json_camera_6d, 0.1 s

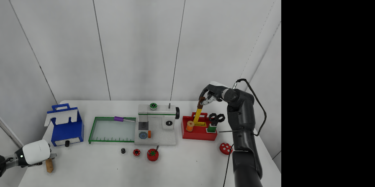R 296 40 851, -69 51 51, 7 -66 75, 15, tips -57 136 171, -53 173 165, -41 122 106, -59 127 97, -85 124 93. L -444 317 822, -16 50 85, 88 -32 35, 42, tips -5 121 187, -5 183 181, 5 124 115, 24 130 113, 45 130 116. Camera 828, -1 -74 -67
{"right": {"position": [0.296, 0.040, 0.851], "rotation": [-0.721, -0.554, -0.417, 0.072, -0.658, 0.750], "gripper": 0.015, "thumb": [-0.057, 0.136, 0.171], "index": [-0.053, 0.173, 0.165], "middle": [-0.041, 0.122, 0.106], "ring": [-0.059, 0.127, 0.097], "little": [-0.085, 0.124, 0.093]}, "left": {"position": [-0.444, 0.317, 0.822], "rotation": [-0.442, -0.807, 0.391, 0.883, -0.316, 0.347], "gripper": 0.042, "thumb": [-0.005, 0.121, 0.187], "index": [-0.005, 0.183, 0.181], "middle": [0.005, 0.124, 0.115], "ring": [0.024, 0.130, 0.113], "little": [0.045, 0.130, 0.116]}}

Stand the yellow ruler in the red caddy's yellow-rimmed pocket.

{"right": {"position": [0.297, 0.042, 0.851], "rotation": [-0.725, -0.554, -0.409, 0.072, -0.651, 0.755], "gripper": 0.000, "thumb": [-0.057, 0.135, 0.171], "index": [-0.053, 0.173, 0.165], "middle": [-0.041, 0.122, 0.106], "ring": [-0.058, 0.127, 0.097], "little": [-0.085, 0.124, 0.093]}, "left": {"position": [-0.444, 0.317, 0.822], "rotation": [-0.442, -0.807, 0.392, 0.883, -0.316, 0.347], "gripper": 0.049, "thumb": [-0.005, 0.122, 0.187], "index": [-0.005, 0.183, 0.181], "middle": [0.005, 0.124, 0.115], "ring": [0.024, 0.130, 0.113], "little": [0.045, 0.130, 0.116]}}
